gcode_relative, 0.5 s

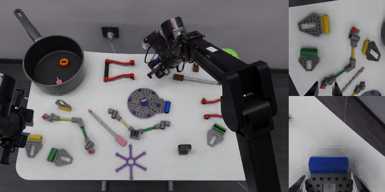R 511 -85 29, 28 25 -92, 67 -74 0, 51. L 242 272 154, 21 -4 -98, 97 -14 21, 15. Camera 19 -13 841, 42 -2 -91, 0 -100 2

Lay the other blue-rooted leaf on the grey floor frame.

T1 G91 G1 X-41.0 Y42.3 Z19.7 A-1.6 B1.1 C12.5 S10.1
T2 G91 G1 X0.0 Y0.0 Z0.0 A0.0 B0.0 C0.0 S16.4
